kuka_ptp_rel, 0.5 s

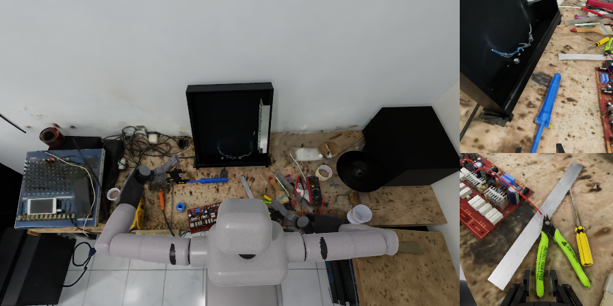R joints 16 82 -80 -121 44 -1 -8, 253 -158 12, 46 56 -69, 77 -63 0, 26. L joints -36 76 54 -87 -42 9 -56, 432 301 130, 28 -64 -72, -91 -41 0, 49. Camera -112 46 1345, 49 0 -87, -2 -100 -2

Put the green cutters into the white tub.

R: PTP_REL {A1 -0.39, A2 -0.04, A3 -0.20, A4 0.28, A5 -0.49, A6 -1.06, A7 -0.34}
R: GRIP(0.0)
L: GRIP(49.9)
